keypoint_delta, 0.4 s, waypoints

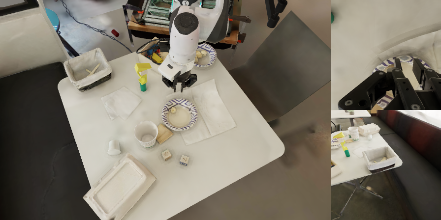R 52 792 501, -2 100 -1, 100 2 2, 25. Camera 890, 0 89 45, 100 0 0

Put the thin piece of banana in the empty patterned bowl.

R499514458500500497508499508
